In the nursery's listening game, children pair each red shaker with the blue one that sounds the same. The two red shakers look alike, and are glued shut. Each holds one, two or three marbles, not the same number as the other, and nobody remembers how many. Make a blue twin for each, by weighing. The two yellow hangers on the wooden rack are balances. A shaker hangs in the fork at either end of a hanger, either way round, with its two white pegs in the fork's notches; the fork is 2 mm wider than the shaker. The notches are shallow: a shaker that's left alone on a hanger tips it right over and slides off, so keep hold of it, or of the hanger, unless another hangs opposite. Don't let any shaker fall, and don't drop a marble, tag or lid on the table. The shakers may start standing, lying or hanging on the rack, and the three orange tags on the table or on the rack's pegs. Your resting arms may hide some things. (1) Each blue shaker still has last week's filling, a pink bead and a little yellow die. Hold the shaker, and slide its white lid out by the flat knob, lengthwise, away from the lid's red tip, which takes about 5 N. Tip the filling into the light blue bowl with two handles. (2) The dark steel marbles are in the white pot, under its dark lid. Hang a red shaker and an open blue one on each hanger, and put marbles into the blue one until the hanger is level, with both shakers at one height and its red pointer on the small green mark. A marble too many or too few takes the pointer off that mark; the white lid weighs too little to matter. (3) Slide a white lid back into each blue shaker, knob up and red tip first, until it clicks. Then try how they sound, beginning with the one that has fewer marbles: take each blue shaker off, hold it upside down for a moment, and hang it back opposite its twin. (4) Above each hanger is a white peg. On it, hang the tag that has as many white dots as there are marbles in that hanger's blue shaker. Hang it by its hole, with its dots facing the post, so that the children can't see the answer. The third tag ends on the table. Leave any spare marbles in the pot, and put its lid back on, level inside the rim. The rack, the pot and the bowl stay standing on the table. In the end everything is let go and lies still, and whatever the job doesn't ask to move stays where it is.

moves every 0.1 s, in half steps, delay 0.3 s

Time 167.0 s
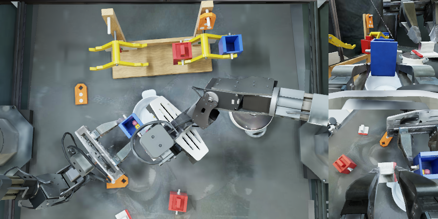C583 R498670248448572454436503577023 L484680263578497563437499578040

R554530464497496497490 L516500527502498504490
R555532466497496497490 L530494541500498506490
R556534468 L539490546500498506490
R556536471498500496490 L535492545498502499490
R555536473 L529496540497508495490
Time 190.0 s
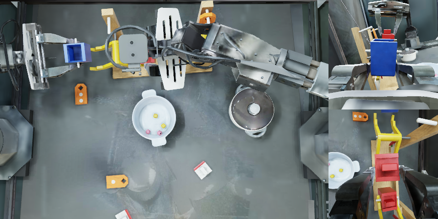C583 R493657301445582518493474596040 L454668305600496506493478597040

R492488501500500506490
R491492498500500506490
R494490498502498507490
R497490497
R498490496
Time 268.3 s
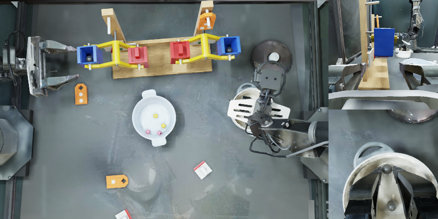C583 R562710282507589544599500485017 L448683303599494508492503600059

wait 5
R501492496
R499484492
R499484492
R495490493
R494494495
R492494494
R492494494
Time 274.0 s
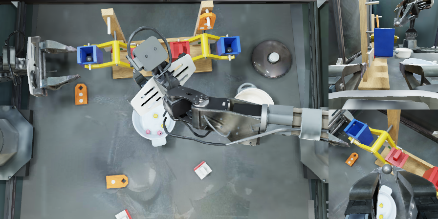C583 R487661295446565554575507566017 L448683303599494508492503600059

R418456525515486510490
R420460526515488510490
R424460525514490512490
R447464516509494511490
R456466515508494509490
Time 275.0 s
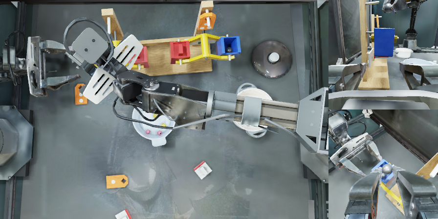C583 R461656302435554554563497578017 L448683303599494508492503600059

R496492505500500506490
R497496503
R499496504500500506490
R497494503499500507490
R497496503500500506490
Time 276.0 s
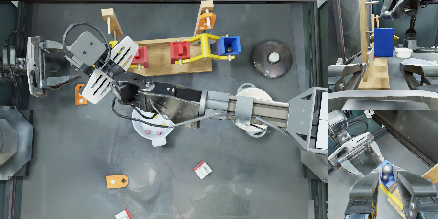C583 R458660303433551554561497579017 L448683303599494508492503600059

R497478503
R499478504
R499480504
R497478503
R497478503
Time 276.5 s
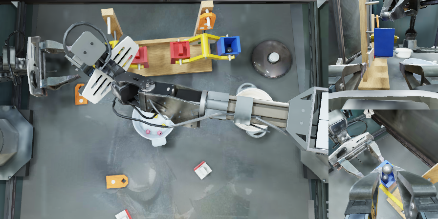C583 R458661303433551554562497579017 L448683303599494508492503600059

R497478503
R499480504
R497478503
R499480502
R499480502
R496478502
R497478500
R499480502
R497480503
R497480503
R499480502
R499480502
R497478500
R499480502
R499480502
R499480502
R497478500
R497478500
R499480502
R499480502499500504514
R499480502499500504509
R499480502499500504506
R497480503
R497478503
R497478503
R499478504
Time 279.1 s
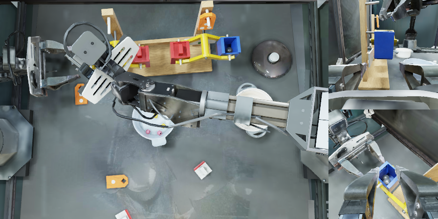C583 R458661303433552554562498579026 L448683303599494508492503600059

R499478504
R499466504
R499454504
R499442504
R499436504
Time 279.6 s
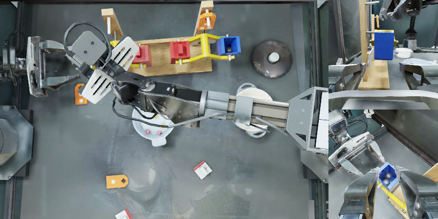C583 R458661303433552554562498579026 L448683303599494508492503600059

R521448500501500498500
R542462497501498490500
R562472489499498483500
R573484485496496481500
R575492482495496478500
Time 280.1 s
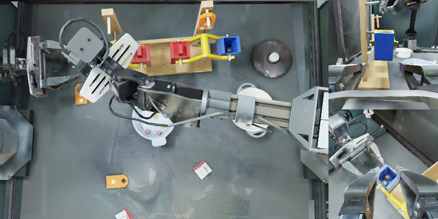C583 R459657303435554553561496579026 L448683303599494508492503600059

R576496481495496478500
R575502480495494478500
R575504477494494479500
R573506476494494479500
R573506476493492478500
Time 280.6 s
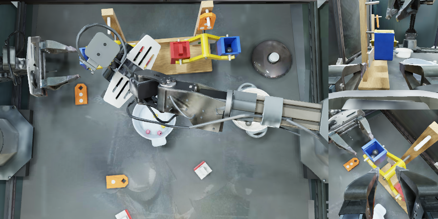C583 R474659299445567550557486581026 L448683303599494508492503600059

R573510476494492476500
R572514474493492478500
R572516474494490479500
R570516476494490479500
R570518473493490478500
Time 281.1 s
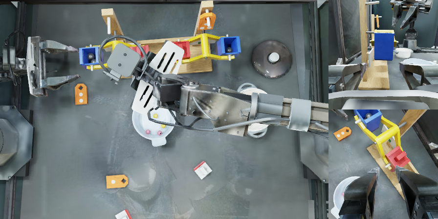C583 R489663295456578544549480585026 L448683303599494508492503600059

R570518473493490478500
R570522473493490478500
R572522474493490478500
R570522473491490477500
R569522474491490477500
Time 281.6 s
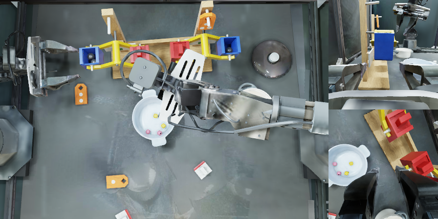C583 R506669289469588537537476590026 L448683303599494508492503600059

R570524476491490477500
R572524474491490477500
R573524476491490477500
R573526476489490475500
R572526477488492474500
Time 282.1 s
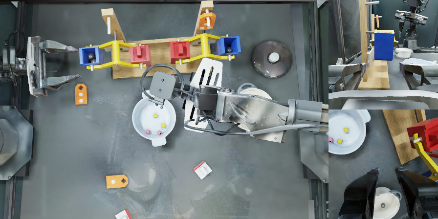C583 R520674284482594530526475593026 L448683303599494508492503600059

R572526477488492474500
R573526478489492473500
R575526480488492471500
R576526481488492471500
R578526482486492470500
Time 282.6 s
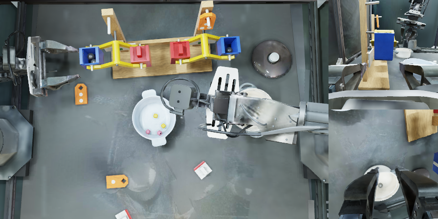C583 R537680278501598522513479597026 L448683303599494508492503600059

R574526484486494467500
R564522486485498469500
R553520490486500473500
R545522493486502473500
R539524494485502474500
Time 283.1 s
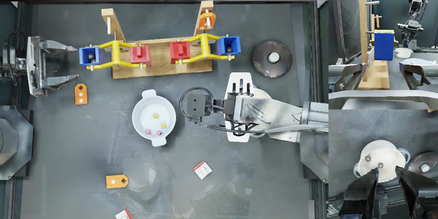C583 R552685275521597514503485599026 L448683303599494508492503600059

R532522496487504476500
R524516497489504482500
R514516496489504485500
R508516499487506484500
R504514501489506488500
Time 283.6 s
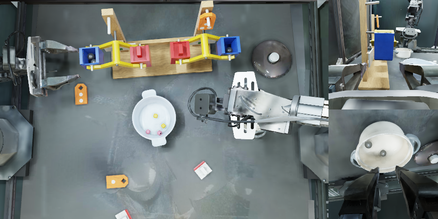C583 R560688274536593506502492600026 L448683303599494508492503600059

R503514500492504494500
R503514500
R504518498
R504516495
R505512497
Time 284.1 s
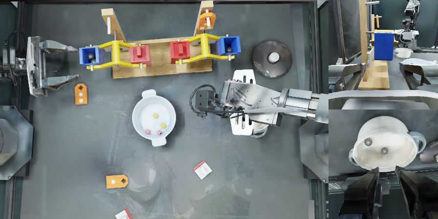C583 R562690275544590499506498600026 L448683303599494508492503600059

R507508495
R507508495
R507508495
R507508495
R507506495
R507506495
R505504497
R505506497
R505506497
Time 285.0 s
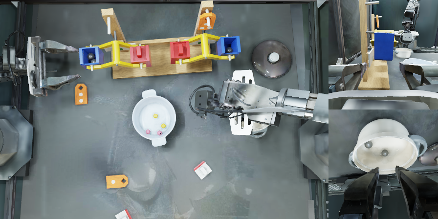C583 R562692275544590499506498600026 L448683303599494508492503600059

R504504498
R504504498
R504504498
R504504498
R504504498
R504504498
R504504498
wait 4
R504512498500496500500
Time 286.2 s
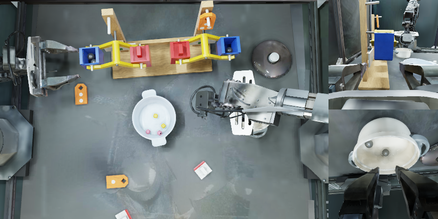C583 R562692274545589498506499600026 L448683303599494508492503600059

R513526498500490500500
R515534497500490500500
R517536499501492498500
R518538497501494498500
R518538497
R511526496
R507522498
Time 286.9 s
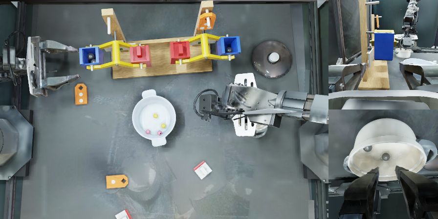C583 R566698274545589499502500600026 L448683303599494508492503600059

R508520499
R511522499
R508516499
R508514499
R507514501
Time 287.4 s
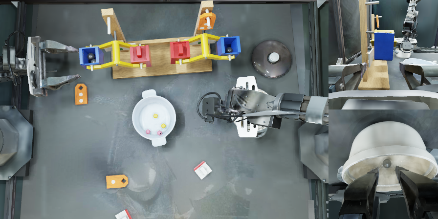C583 R568704274545589500501500600026 L448683303599494508492503600059

R507512501
R507512501
R508512499
R504508501
R504506501
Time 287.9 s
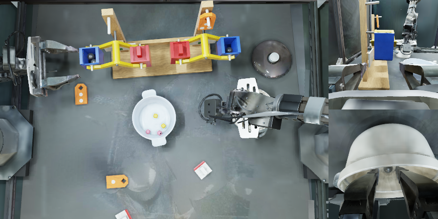C583 R569707274545589500500500600026 L448683303599494508492503600059

hold
hold
hold
R502500501502502501474
R502500501502502501474
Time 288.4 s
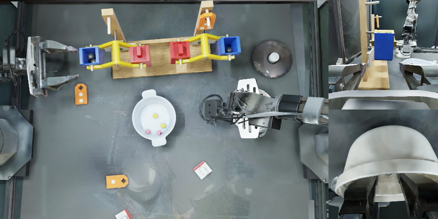C583 R570708274545589500499500600026 L448683303599494508492503600059

R500500500502500501483
R500500500502500501483
R500500500500500500483
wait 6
R497492500
R492484501
R493486499
R490488499
R489490501
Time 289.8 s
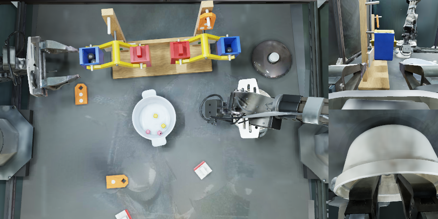C583 R571708274546589500500500600017 L448683303599494508492503600059

R487492502
R487492502
R489492501
R489492501
R489492501
R489492501
R489492501
R490494502
R493496502
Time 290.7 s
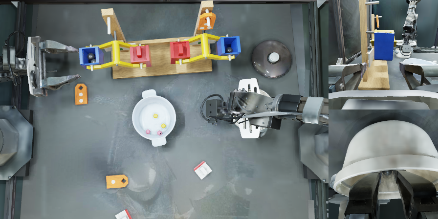C583 R571708274547588500500500600017 L448683303599494508492503600059

hold
R492484501
R483468501
R476454501
R472446500
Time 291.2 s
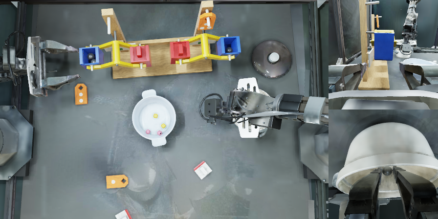C583 R570707274546589500500499600017 L448683303599494508492503600059

R470444498
R470442495
R469458500506492508490
R466474503513486516490
R450482510517486523490
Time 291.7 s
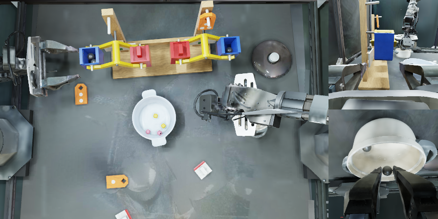C583 R565698275546589500502499600017 L448683303599494508492503600059

R435484515521490528490
R426482519519494530490
R422480521518496531490
R421478519517498530490
R419476518515500531490
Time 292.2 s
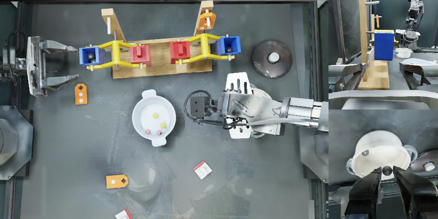C583 R556691277534593512496489599017 L448683303599494508492503600059

R419474518514502530490
R419472518514502530490
R420472516514504530490
R420474516512504529490
R422474515511504527490
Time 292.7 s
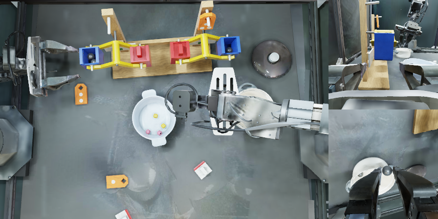C583 R540687281513596523501477597017 L448683303599494508492503600059

R422472515511504527490
R422472515509504529490
R420470514509504529490
R420468514509506529490
R423468513508506528490
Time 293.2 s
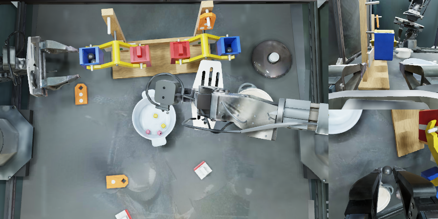C583 R525681286494595531511470595017 L448683303599494508492503600059

R423464513508504531490
R423464513508506531490
R423462513507506529490
R423462511507506529490
R422458512505506531490
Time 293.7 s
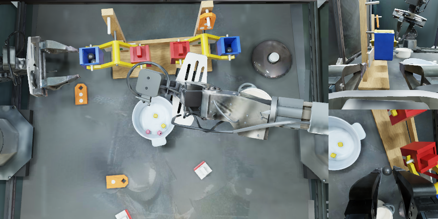C583 R512675289479591537522468592017 L448683303599494508492503600059

R422456512505506531490
R422454512505506531490
R424456512505506531490
R424454512506506534490
R424454512506506534490
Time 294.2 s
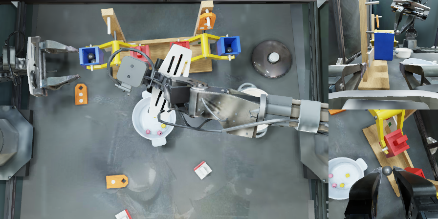C583 R497667293463583542535470589017 L448683303599494508492503600059

R422454512503506534490
R422456512503506534490
R420458514501508535490
R422460515501508535490
R420470516500508534490
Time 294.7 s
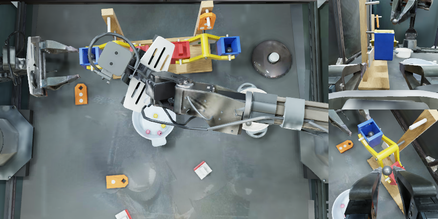C583 R481658298447570548548478585017 L448683303599494508492503600059

R422476518500508534490
R447482513501506524490
R456494512500504518490
R458502512499506517490
R460506513499506517490
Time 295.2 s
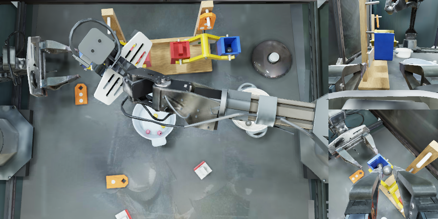C583 R467654301437558552559491581017 L448683303599494508492503600059

R472506508501502511490
R485506503502498507490
R492504501
R494510500
R497512500
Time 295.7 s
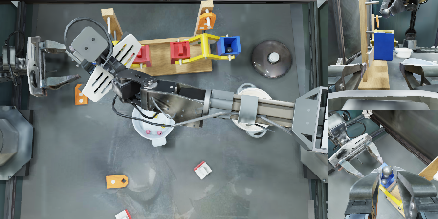C583 R459658303434552554563499578017 L448683303599494508492503600059

R499514502
R499514502
R499514502
R499510502
R499504502
